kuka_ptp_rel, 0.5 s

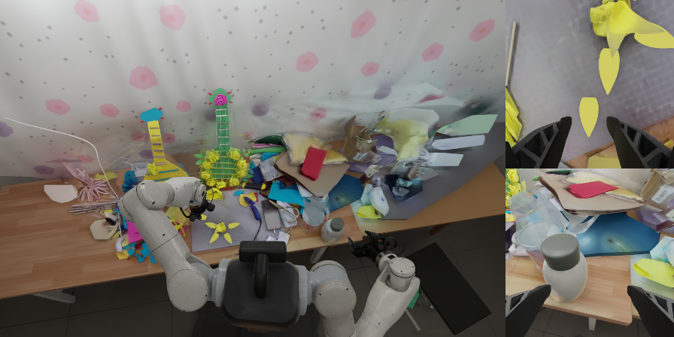R joints -128 -75 150 -121 7 29 73, 253 -410 155, 75 31 -58, 38 -93 0, 82. L joints 149 55 -103 -97 -41 6 -34, 391 288 52, 0 0 -100, -96 29 0, 38. Camera -153 11 1331, 53 2 -85, 3 -100 -1

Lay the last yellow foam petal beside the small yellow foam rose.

L: PTP_REL {A1 1.92, A2 -0.34, A3 -0.90, A4 0.89, A5 0.78, A6 0.47, A7 0.62}
L: GRIP(36.6)
